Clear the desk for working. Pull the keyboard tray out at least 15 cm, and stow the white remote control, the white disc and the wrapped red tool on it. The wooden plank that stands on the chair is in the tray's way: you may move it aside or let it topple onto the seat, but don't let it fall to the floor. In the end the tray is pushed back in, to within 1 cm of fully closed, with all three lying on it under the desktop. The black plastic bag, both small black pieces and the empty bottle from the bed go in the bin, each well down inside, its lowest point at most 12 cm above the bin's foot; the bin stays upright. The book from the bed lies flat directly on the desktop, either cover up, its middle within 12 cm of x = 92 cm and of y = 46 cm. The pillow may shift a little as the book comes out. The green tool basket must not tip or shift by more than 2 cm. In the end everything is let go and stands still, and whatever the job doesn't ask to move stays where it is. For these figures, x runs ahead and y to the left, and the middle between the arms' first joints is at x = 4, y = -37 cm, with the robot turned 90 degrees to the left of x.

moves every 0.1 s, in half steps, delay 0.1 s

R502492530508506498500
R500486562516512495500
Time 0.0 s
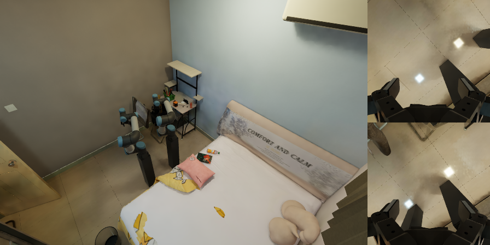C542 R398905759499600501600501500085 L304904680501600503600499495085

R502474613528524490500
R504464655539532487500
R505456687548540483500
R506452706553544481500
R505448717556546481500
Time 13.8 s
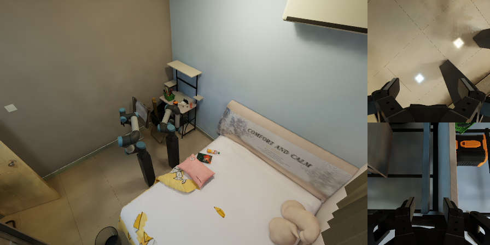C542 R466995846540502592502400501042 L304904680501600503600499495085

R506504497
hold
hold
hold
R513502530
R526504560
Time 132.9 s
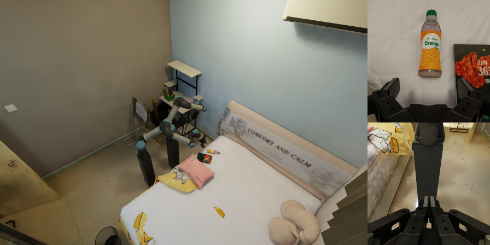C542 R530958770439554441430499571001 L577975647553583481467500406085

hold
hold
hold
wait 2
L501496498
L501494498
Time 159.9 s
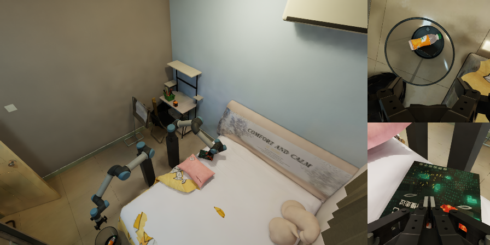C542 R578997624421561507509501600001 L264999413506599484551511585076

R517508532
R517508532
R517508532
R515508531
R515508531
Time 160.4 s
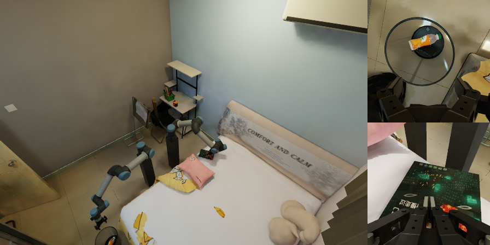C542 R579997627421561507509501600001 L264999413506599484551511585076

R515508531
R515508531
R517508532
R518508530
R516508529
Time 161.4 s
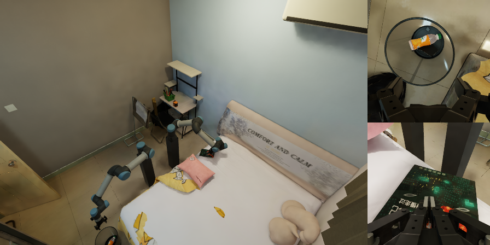C542 R583997633421561507509501600001 L264999413506599484551511585076

R517508527
R517508527
R516508529
R518508530
R518508530
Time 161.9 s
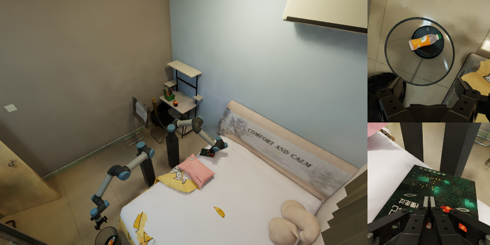C542 R584997635421561507509501600001 L264999413506599484551511585076

R518508530
R516508529
R517508527
R517508527
R517508527
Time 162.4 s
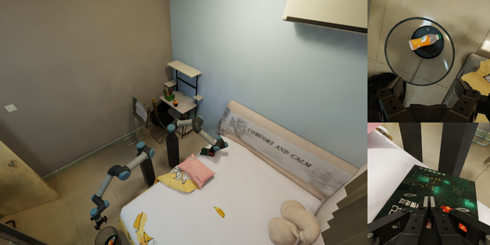C542 R586998638421561507509501600001 L264999413506599484551511585076

R514508524
R512508520
R509508516
R507508513
R505506512
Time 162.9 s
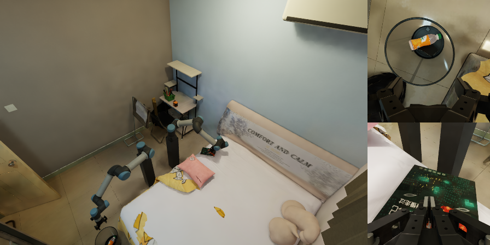C542 R587998640421561507509501600001 L264999413506599484551511585076

R506506510
R506506510
R504506509
R504506509
R504506509
R504506509
R504506509
R504506509
R504506509
R504506509
R508506514
R510506519
R513506523
R513508526
R515508527
R517508527
R517508527
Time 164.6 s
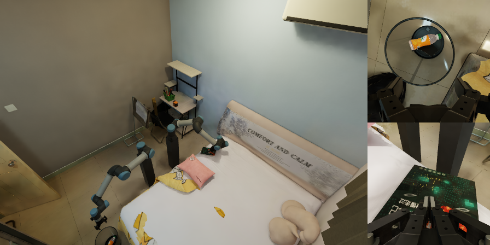C542 R588998642421561507509501600001 L264999413506599484551511585076

R516508529
R516510529
R516510529
R516508529
R516508529
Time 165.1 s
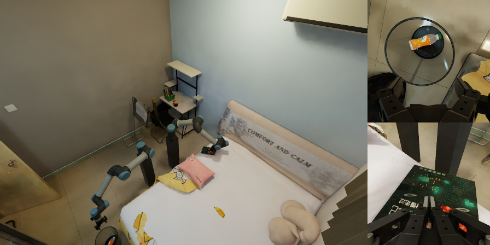C542 R590998645421561507509501600001 L264999413506599484551511585076

R518508530
R518510530
R516510529
R516510529
R517508527
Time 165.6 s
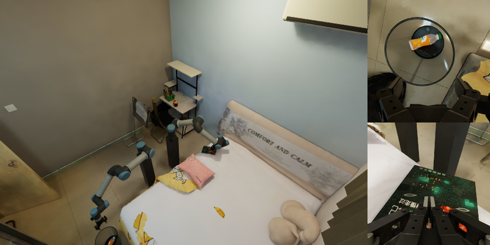C542 R592998648421561507509501600001 L264999413506599484551511585076

R517508527
R516508529
R516510529
R516510529
R516510529
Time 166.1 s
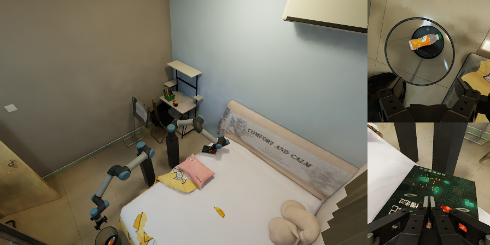C542 R593999650421561507509501600001 L264999413506599484551511585076

R516510529
R518508530
R518510530
R518510530
R516510529
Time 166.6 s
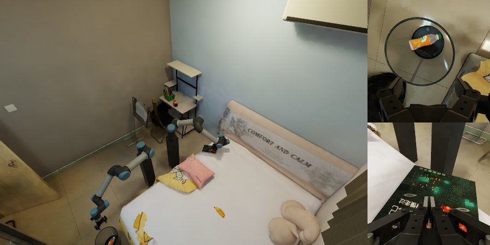C542 R595999653421561507509501600001 L264999413506599484551511585076

R516510529
R516510529
R516510529
R516510529
R516510529
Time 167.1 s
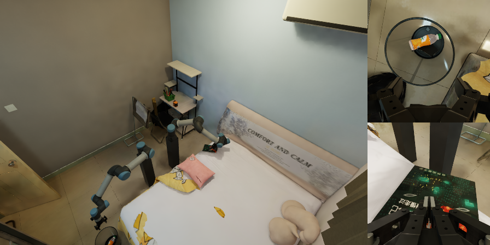C542 R597999656421561507509501600001 L264999413506599484551511585076

R518510530
R518510530
R518510530
R516510529
R516510529
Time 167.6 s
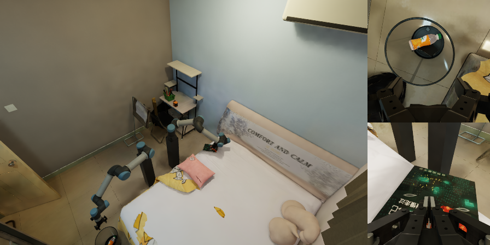C542 R598999659421561507509501600001 L264999413506599484551511585076

R516510529
R516510529
R516510529
R516510529
R516510529
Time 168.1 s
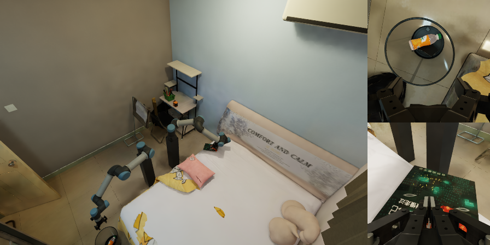C542 R600999661421561507509501600001 L264999413506599484551511585076

R516510529
R516510529
R518510530
R518510530
R518510530
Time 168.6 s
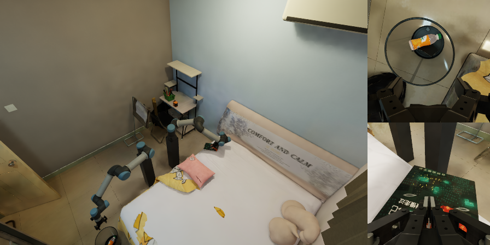C542 R602999664421561507509501600001 L264999413506599484551511585076

R516510529
R516512529
R516512529
R516512529
R516512529
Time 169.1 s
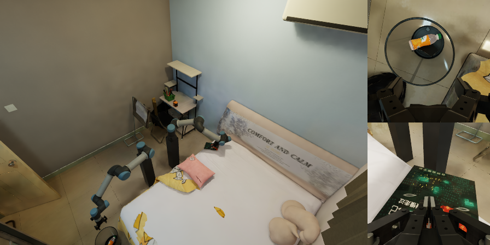C542 R603999667421561507509501600001 L264999413506599484551511585076

R516512529
R516512529
R515512531
R517512532
R517512532
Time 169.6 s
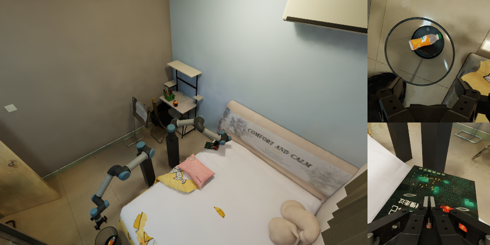C542 R605999670421561507509501600001 L264999413506599484551511585076

R517512532
R513512526
R511512522
R507512515
R506510515
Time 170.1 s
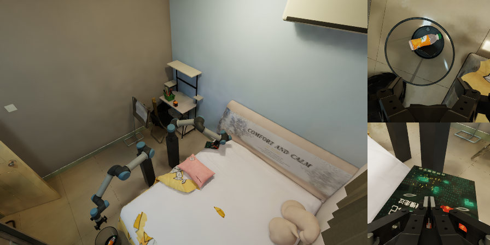C542 R606999672421561507509501600001 L264999413506599484551511585076

R505510512
R505510512
R505510512
R505510512
R505510512
R505508512
R505508512
R503508511
R503508511
R503510511
R503510511
R508480511500500496499
R510452510
R539428508485502478516
R569408503470504463516
R610404499456510442529
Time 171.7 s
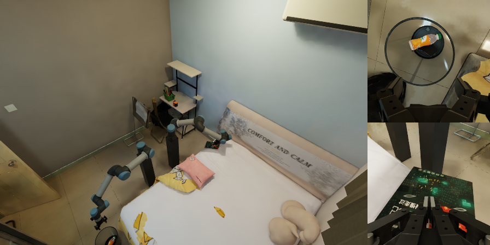C542 R608997673423563506510502600001 L264999413506599484551511585076

R640406494445514426529
R667416491442520414521
R683424491443524405512
R696438488451528398505
R702448490457530395500
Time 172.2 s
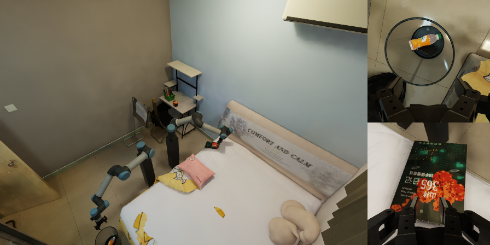C542 R629986671451587491522522595030 L264999413506599484551511585076

R700460489468534391500
R697470489475534388500
R686480490484534387500
R673488492492534386500
R646490496501532386500
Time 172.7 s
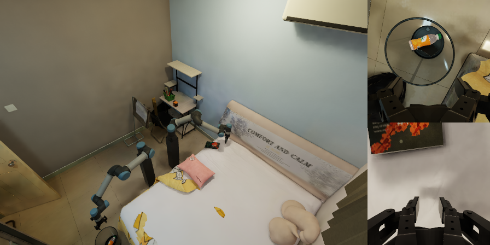C542 R658983669501598479550518585030 L264999413506599484551511585076

R623494501506532385500
R581496506515528385500
R547496510521526386500
R487488520529524388500
R438478530535524389500
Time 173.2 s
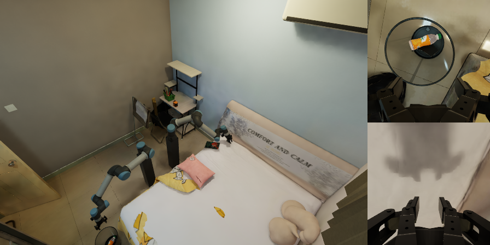C542 R675984669553582478563479575030 L264999413506599484551511585076

R380472544540522399500
R339466558543518405500
R309470569542514418500
R294474577542510427500
R288482580539504437500
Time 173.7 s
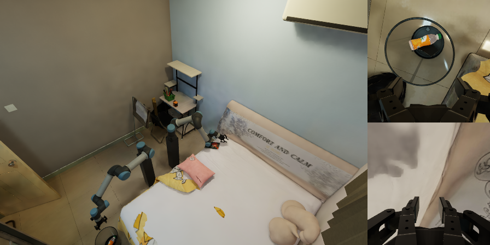C542 R659981675586549483549436559030 L264999413506599484551511585076

R286490583536500442500
R286496583534496446500
R286502583531492448500
R285506581527490451500
R285510581526488453500
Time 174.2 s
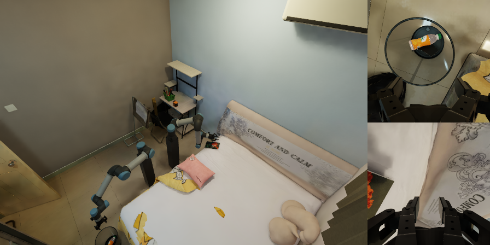C542 R627980688597523490525414545030 L264999413506599484551511585076

R284518573525486454500
R283524571524486456500
R289548556525488459500
R295570541526490462500
R319606515528494470500
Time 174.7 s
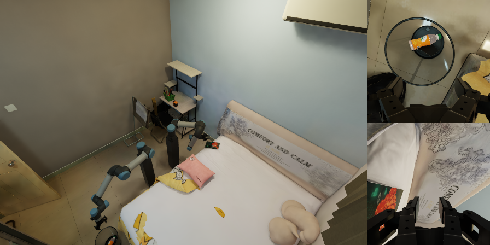C542 R595984698600501497501406533030 L264999413506599484551511585076

R337634493531498476500
R383644472530502482500
R420646459529504489500
R476610457522504494500
R519576458514504496500
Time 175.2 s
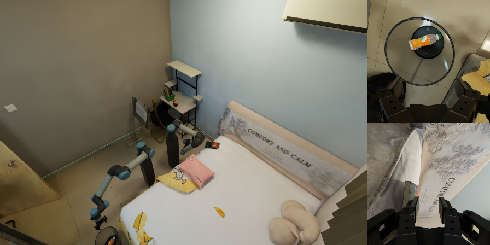C542 R573999696599489497490402519030 L264999413506599484551511585076

R531542469508502498500
R529522480
R520510488
R513504493
R508500498
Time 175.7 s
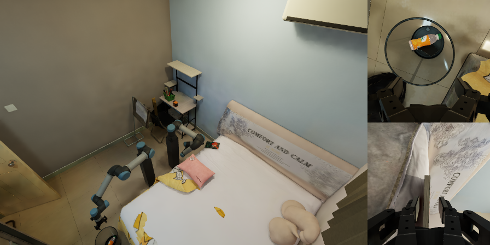C542 R575999692599488495489402514030 L264999413506599484551511585076

R505498498
R504498500
R503496499
hold
hold
hold
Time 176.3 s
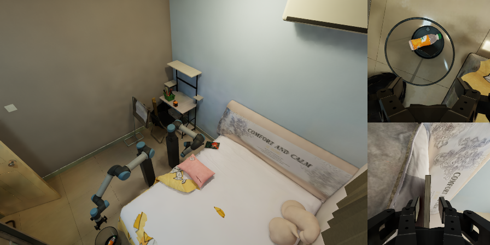C542 R576999692599488495489402514030 L264999413506599484551511585076

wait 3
R516498500
R535496499
R547496498
R554494498
R551494498
R547494498
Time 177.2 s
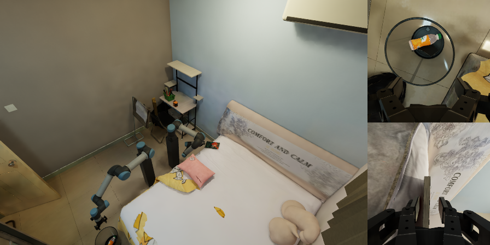C542 R581999692599488495488402514030 L264999413506599484551511585076

R544492499
R541492500
R539492499
R539492499
R538492498
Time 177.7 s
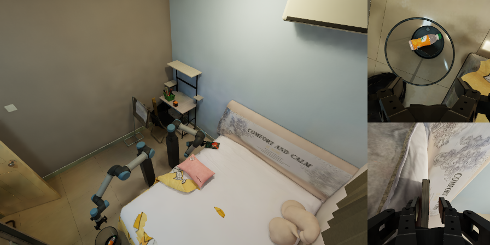C542 R587999691599488495489402514030 L264999413506599484551511585076

R538492498
R529494497
R521496500
R513498500500500500470
R507500499500500500470
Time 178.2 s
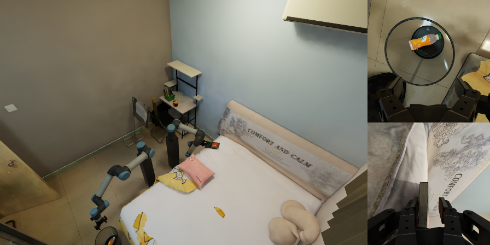C542 R592999691599488495489402514030 L264999413506599484551511585076

R504500500500500500470
hold
R502500501500500500479
R502500501500500500489
R500500500500500500489
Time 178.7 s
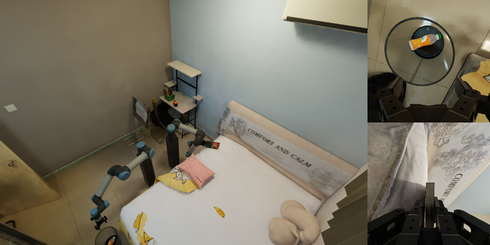C542 R592999691599488495489402514011 L264999413506599484551511585076

R500500500500500500489
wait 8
R500476500
R500452500
R494426519502498501490
R488408539505496503490
R470408593512492507490
R454412639518488512490
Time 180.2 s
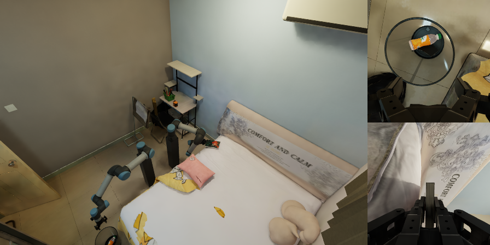C542 R592999693599488496489401513011 L264999413506599484551511585076

R434422678521482516490
R419430702521480516490
R404436712516476516490
R395440716513472514490
R386444716508468511490
